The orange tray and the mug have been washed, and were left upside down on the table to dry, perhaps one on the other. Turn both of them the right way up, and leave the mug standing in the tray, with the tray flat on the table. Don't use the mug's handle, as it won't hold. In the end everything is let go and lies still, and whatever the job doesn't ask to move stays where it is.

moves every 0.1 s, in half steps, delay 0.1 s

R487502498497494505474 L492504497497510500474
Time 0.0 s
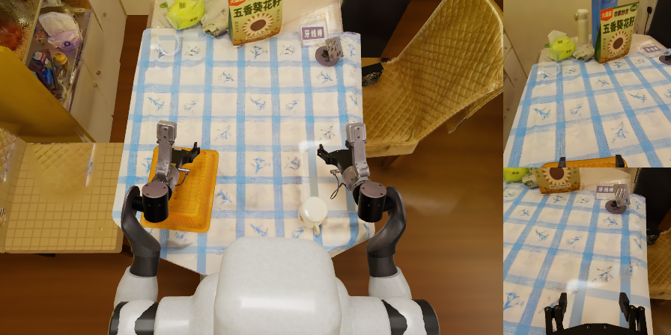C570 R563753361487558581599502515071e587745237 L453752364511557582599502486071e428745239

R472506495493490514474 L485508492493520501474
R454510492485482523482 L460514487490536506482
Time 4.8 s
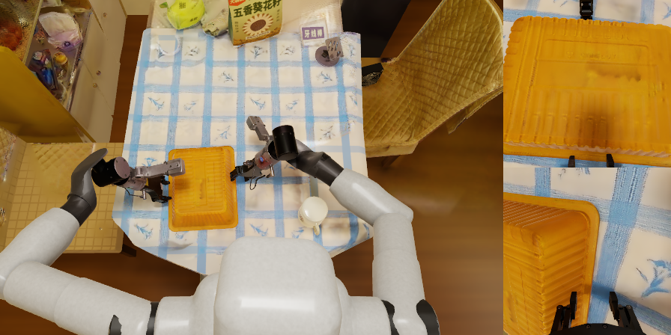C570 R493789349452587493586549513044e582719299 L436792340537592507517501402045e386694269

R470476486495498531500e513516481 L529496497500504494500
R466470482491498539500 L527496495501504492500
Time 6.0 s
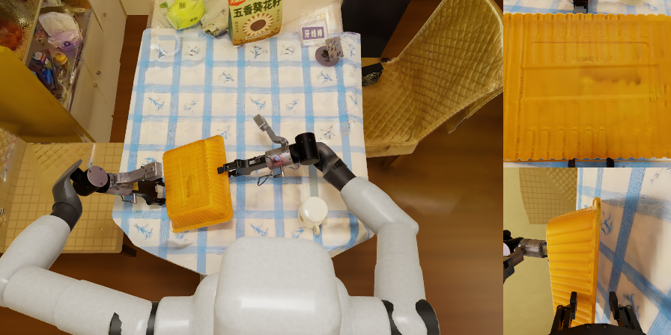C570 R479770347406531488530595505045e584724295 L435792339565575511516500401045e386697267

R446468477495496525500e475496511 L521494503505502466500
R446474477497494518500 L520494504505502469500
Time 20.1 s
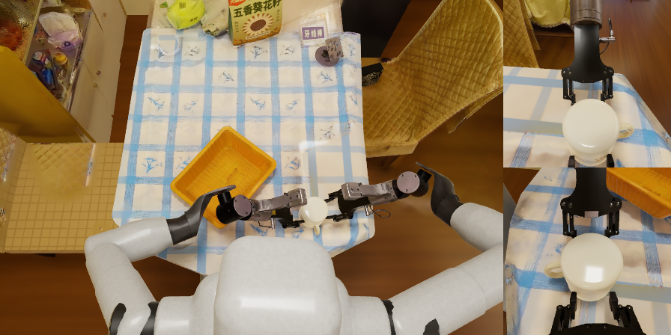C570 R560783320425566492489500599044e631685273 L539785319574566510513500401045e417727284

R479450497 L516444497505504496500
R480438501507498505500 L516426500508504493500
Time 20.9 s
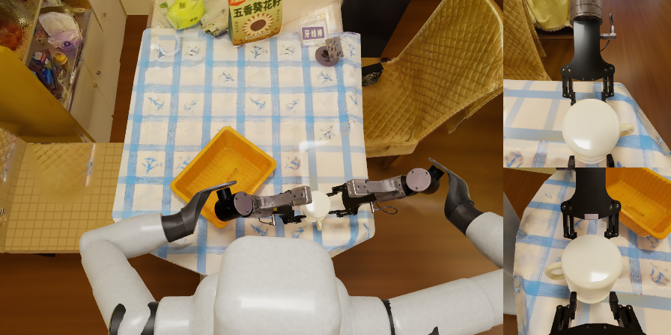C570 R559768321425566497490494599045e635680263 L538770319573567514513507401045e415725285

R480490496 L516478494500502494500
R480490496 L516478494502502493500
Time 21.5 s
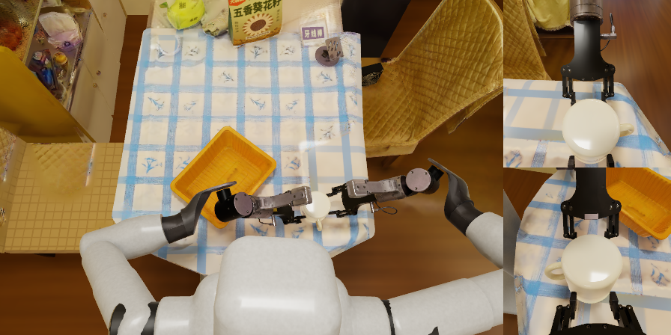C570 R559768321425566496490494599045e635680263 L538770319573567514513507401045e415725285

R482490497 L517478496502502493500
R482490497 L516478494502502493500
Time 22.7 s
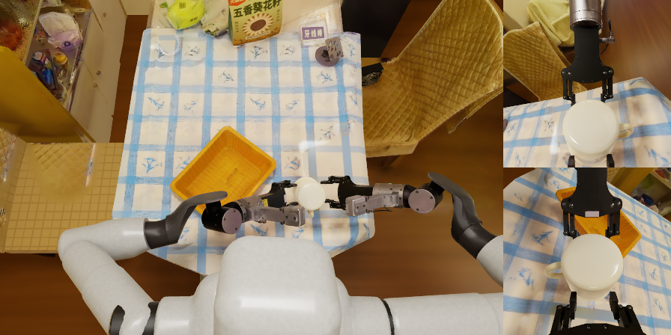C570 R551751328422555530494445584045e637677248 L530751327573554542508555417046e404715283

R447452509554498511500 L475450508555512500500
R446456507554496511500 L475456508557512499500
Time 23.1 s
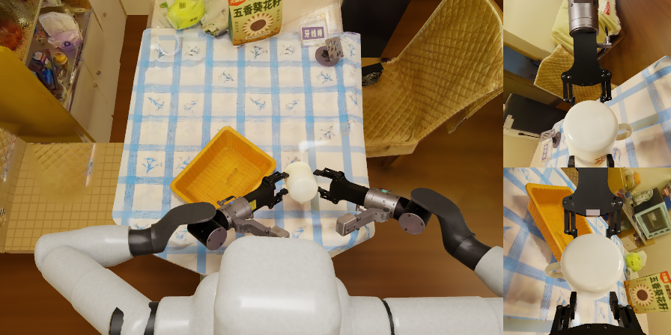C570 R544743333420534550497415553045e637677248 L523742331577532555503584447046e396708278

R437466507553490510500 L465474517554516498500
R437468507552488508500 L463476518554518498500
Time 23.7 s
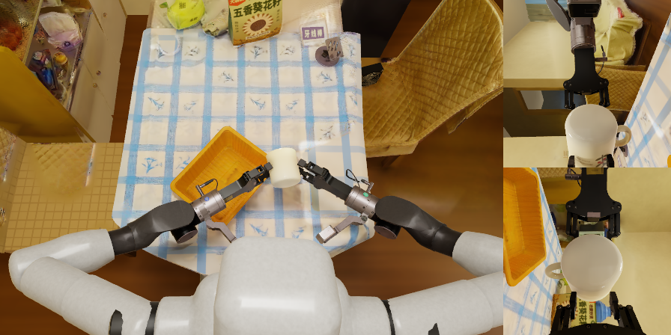C570 R532735340415499553498400495045e634685263 L511735338587498550500600505046e390703272

R453484504552482500500 L476484515554522501500
R456486504553482497500 L480484517557522501500
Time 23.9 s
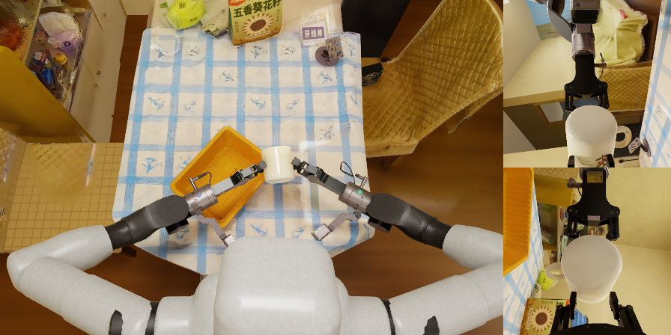C570 R528733341412490547497403475045e632689268 L508734340591490541500597525046e391703273

R466490503554482493500 L488486513556520504500
R469490500556480492500 L493486511556520504500
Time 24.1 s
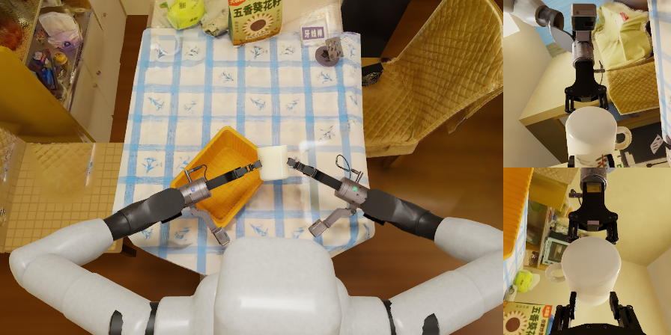C570 R526733341410484540496410456045e629692273 L506734341594484532500590544046e392704276

R473492499553478488500 L497486508556520507500
R476492502554478486500 L498486507556522510500
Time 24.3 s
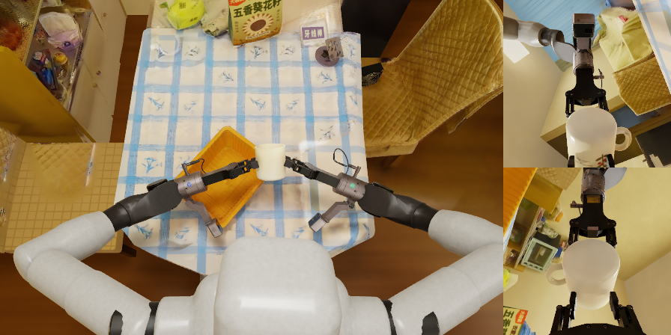C570 R524733342406482530496421439045e627693276 L505734342596482522501579561046e394704278

R477490501554480480500 L501484504556522513500
R477488501551482477500 L501484504556522516500
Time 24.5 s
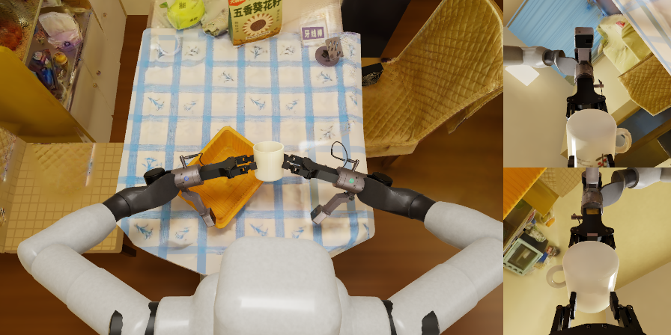C570 R523733342403485520495435424045e626693279 L504734342598485511502566575046e395704282

R479488503549482474500 L503482503554520520500
R479488503549482471500 L503482503552520524500
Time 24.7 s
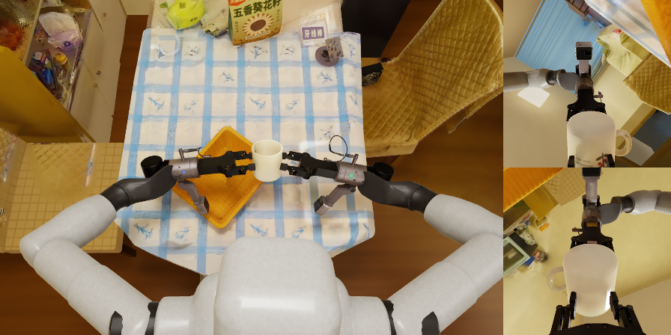C570 R522733342401492512494450414045e625691281 L503734343600492501503550586046e396702284

R477488501544484465500 L498484501549520529500
R477488501541486462500e506468500 L494484500547518533500e495466510
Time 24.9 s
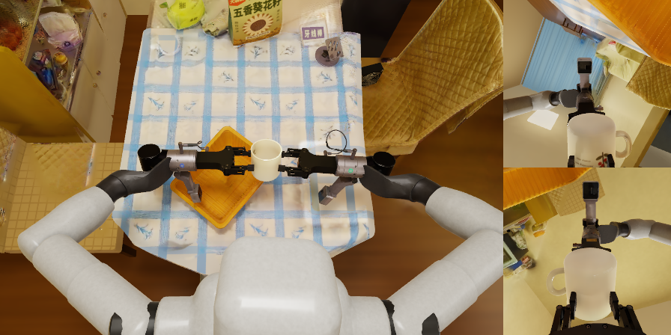C570 R521734342400504506493465407045e625688282 L502734343600504495504535594046e396698286

R469488500536490456500e507466499 L484488500541520539500e491460505
R461488504530494456500 L477488504537520540500
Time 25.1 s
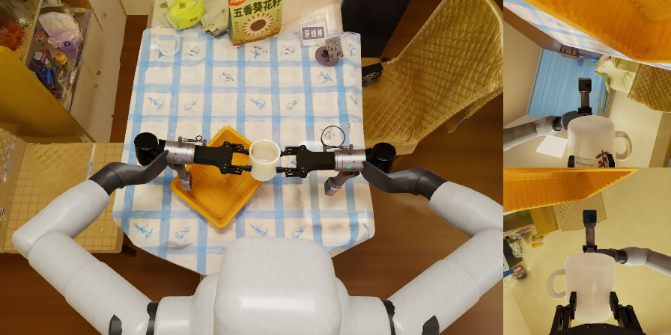C570 R519735342402521504491478403045e626685282 L500735344597521490505522597046e395694287

R447494503522498455500 L463496506532520541500
R434506504516504454500 L453508506527520540500
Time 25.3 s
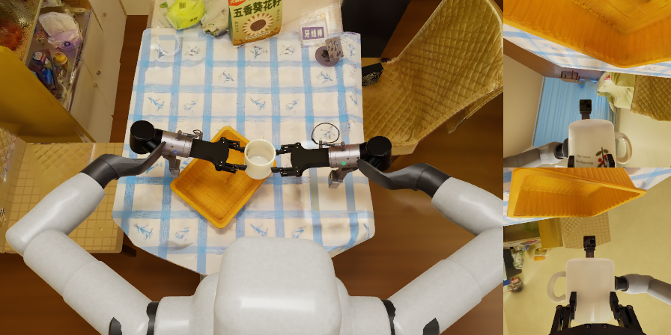C570 R515736343408538507488488402045e625681284 L495736345592538488509511599046e395690287

R423518503512506456500 L443520507521520540500
R419526504509506458500 L440528510518520540500
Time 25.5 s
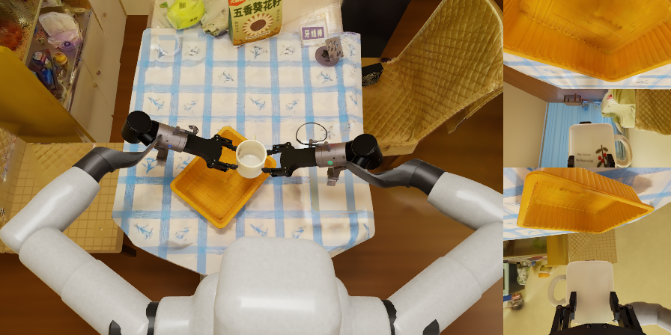C570 R509739343416553511483494402045e622679289 L488739347584553486513505599046e395687288

R422536504503506458500 L445540510515518539500
R429544506499508459500 L451546510514516538500
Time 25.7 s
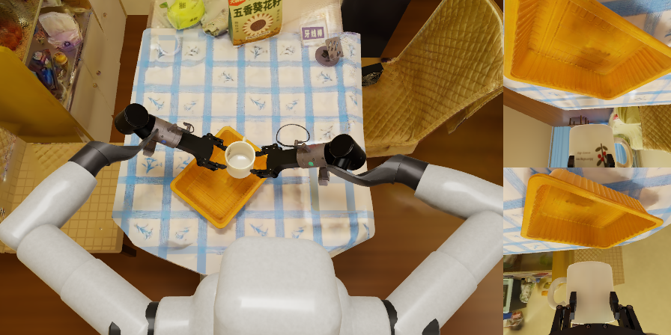C570 R502745344426566514478497402045e615677296 L481744348574566485519501598046e395684290

R437548507497506463500 L460554508512514535500e515464524
R443554504495504467500 L466558506509512532500e519462526
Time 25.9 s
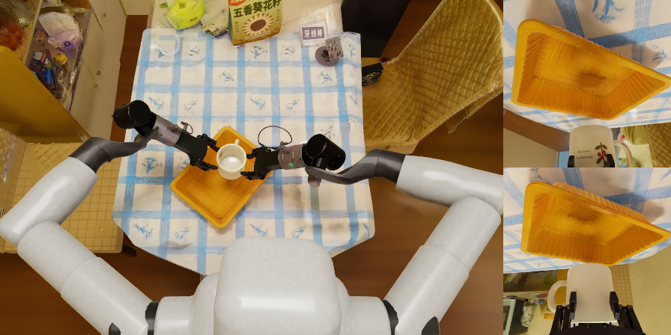C570 R497751344438577515475499403045e606676303 L476751350563576485522500598046e397681292

R457550505496502477500 L479554503507510526500
R471548503498500486500 L494546500504506517500
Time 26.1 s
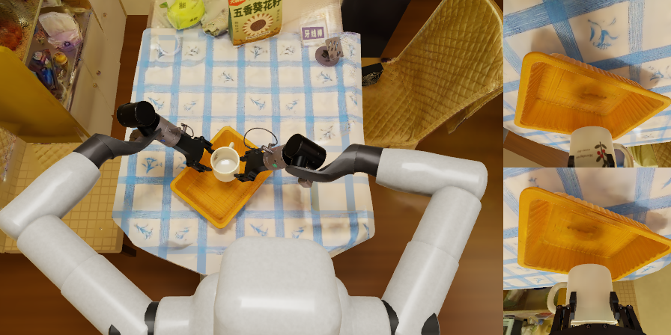C570 R493757345446583514474499404045e599677308 L472757351554583486525500597046e398679294

R484534500499500493500 L506532498502504506500
R487522498499500496500 L509520492500504500500e512478514
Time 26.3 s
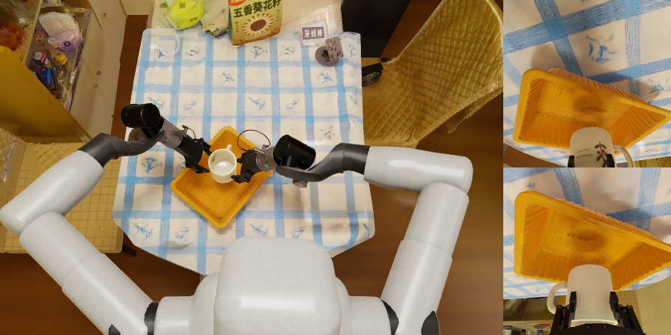C570 R492761345449585514473500404045e596678309 L471761351551585487525500597046e399679295

R489506499 L512506492e510476512
R487496500 L509496495
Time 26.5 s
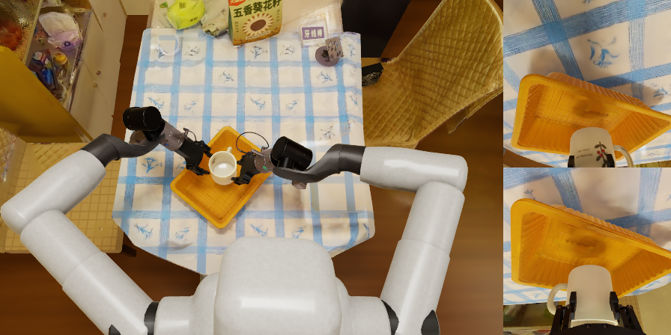C570 R492763345450586514473499404045e595679310 L471763351550585486526500597046e400677296

R491492502 L513492497
R491492502 L513492497
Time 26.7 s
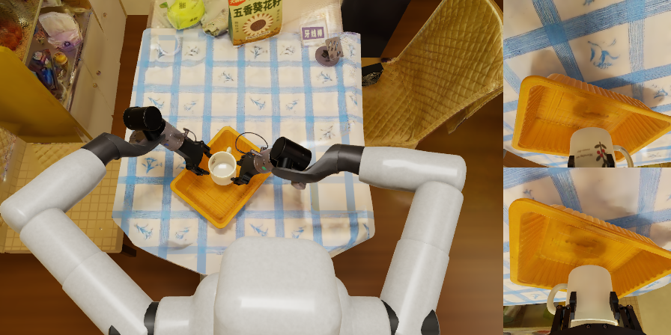C570 R492763345450586514473499404045e594679310 L471763351550585487526500597046e400677296

R491492502 L512492495
R491492502 L512492495
R491492502 L512492495
R490492501 L512492495
R491494502 L512492495
R491494502 L512494495
R490492501 L512494495
R490492501 L512494495
R490492501 L512494495
R491514502 L512514495
R491534502 L512534495
R492554497 L512554492
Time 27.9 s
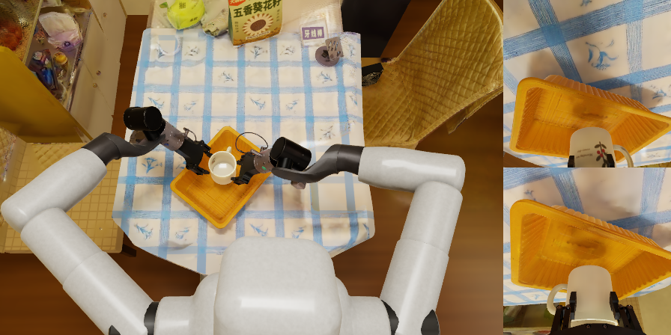C570 R492766346450585514473500404045e594681310 L471766352550585487526499597046e401678297

R492560497 L512562490e525502523
R492548497 L511550491e526492525
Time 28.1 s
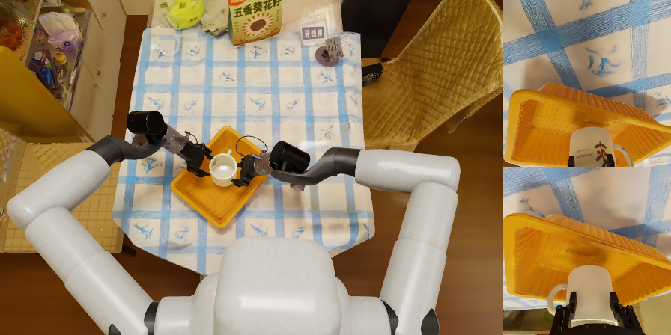C570 R492773345450586514473500404045e593683310 L471773351551585487525499597046e403679298

R487532498 L508532493
R489518502 L509520495
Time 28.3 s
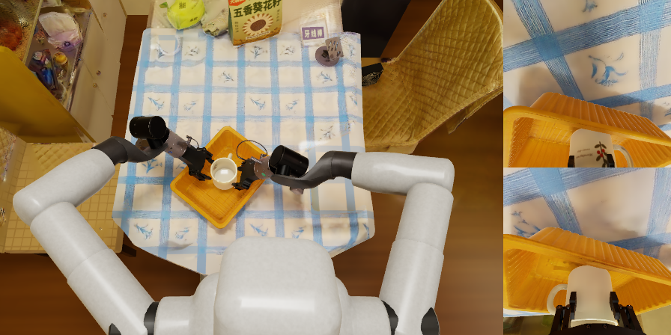C570 R492777345450586514473500404045e592686311 L471776351550585487526500597046e405679300

R492514499 L510516494
R496508498 L506510495e513490512
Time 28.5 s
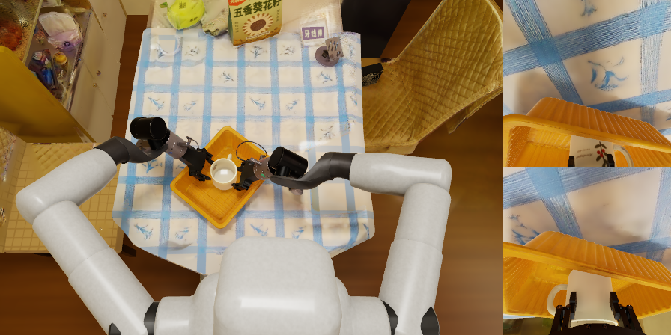C570 R492778345450585514473500404045e591686311 L470778351550585487526500597046e406679301

R505508496 L506506495e513486512
R516496491 L493494498
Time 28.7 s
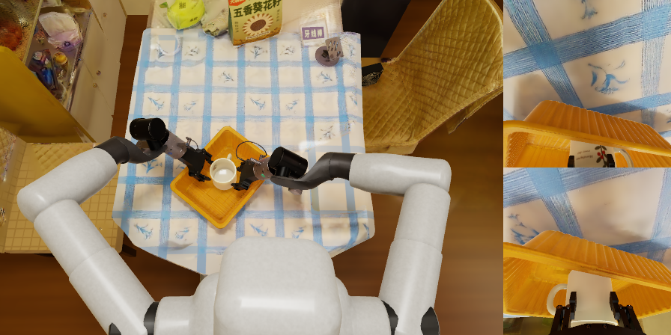C570 R492778345449585514473500404045e592686310 L471779351551585487526500597046e406678301

R526486488 L480482501
R539460490 L462456511
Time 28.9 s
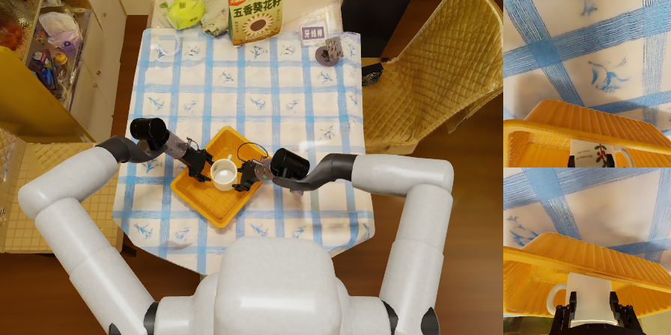C570 R493776344448584514473500404045e594685309 L470777351552584485528500596045e406676301

R546440489 L451438516
R548430491 L450428519
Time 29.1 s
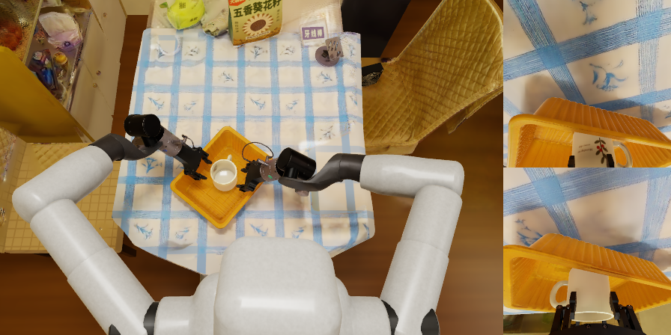C570 R498771343449585514473500404045e599682308 L465771352551585485528501596045e404674299

R543432492 L455430515
R532450494 L466448513
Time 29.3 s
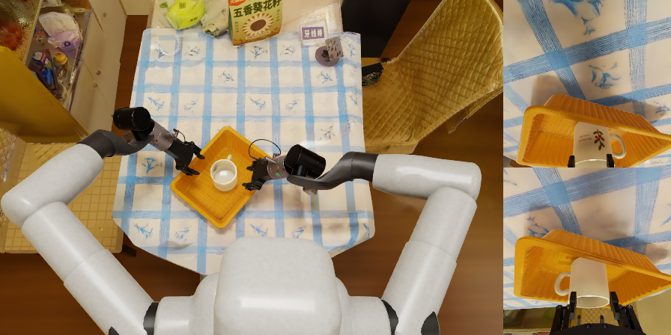C570 R502764342449585514473500404045e603678305 L461765353551585485528501596045e402671297

R520466496 L478464511
R512486495 L488484505e500484497
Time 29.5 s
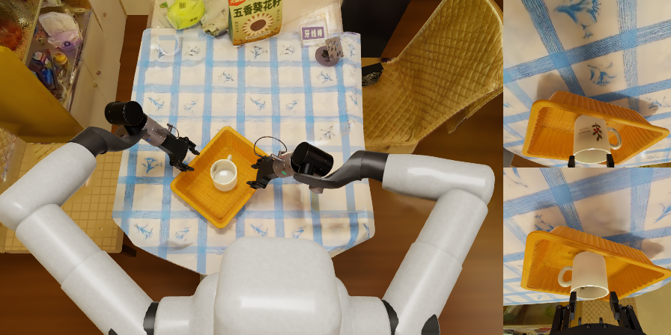C570 R504761341449585514473500404045e606676304 L459761353551585485528500596045e401670296

R507496499 L492492507e503488500
R504502499 L494500502
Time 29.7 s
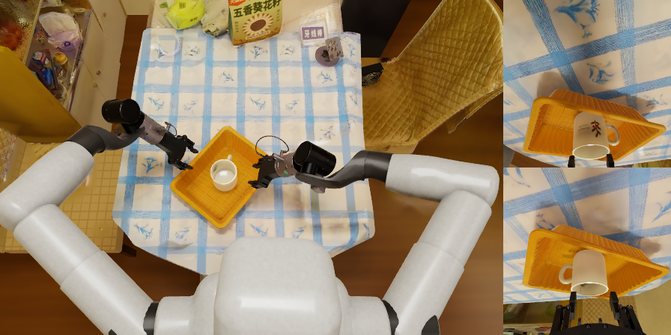C570 R504760341449585514473500404045e606676303 L459760354552584485527500596045e401669296

R504502499 L496500501
R504502499 L496500501
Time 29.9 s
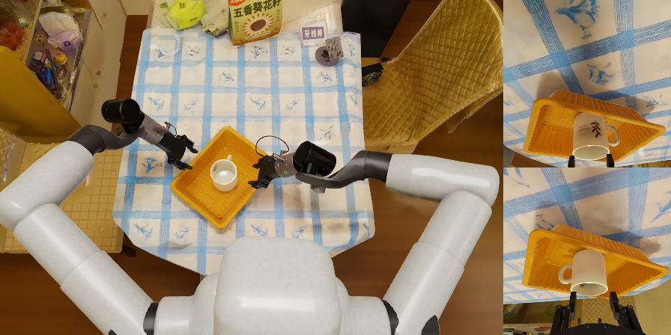C570 R504760341449585514473500404045e606675303 L459760354552584485527500596045e401668296

R504502499 L496500501
hold
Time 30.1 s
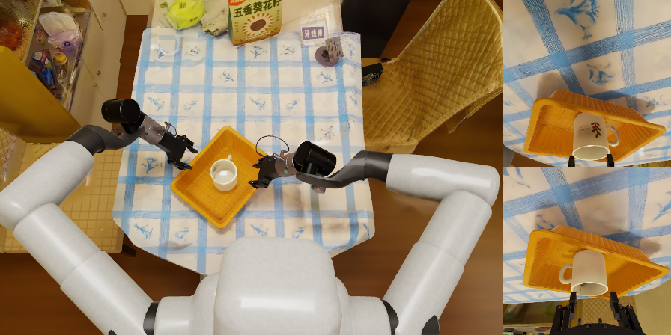C570 R505760341449585514473500404045e606675303 L459760354552584485527500596045e401668296

hold
hold
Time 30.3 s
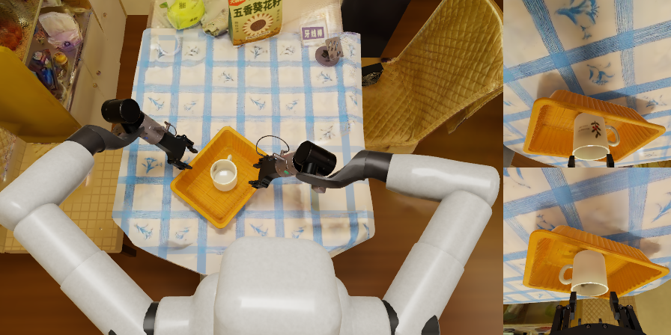C570 R505760341449585514473500404045e606675303 L459760354551585485527500596045e401668296

hold
hold
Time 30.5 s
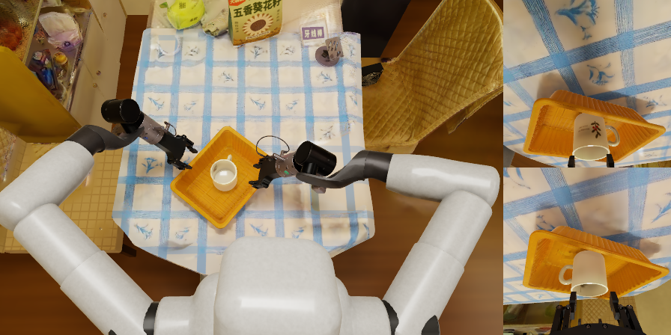C570 R505760341449585514473500404045e606675303 L459760354551585486527500596045e401668296

hold
hold
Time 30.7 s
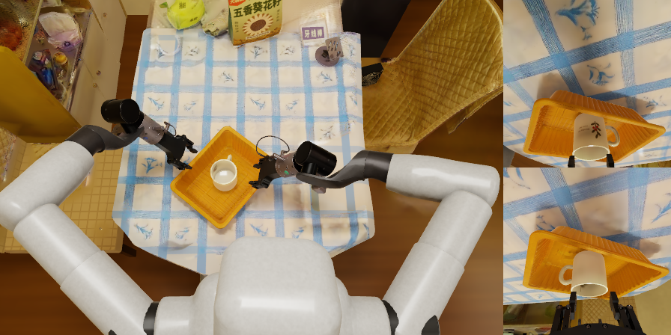C570 R505760341449585514473500404045e606675303 L458760354551585486527500596045e401668296

hold
hold
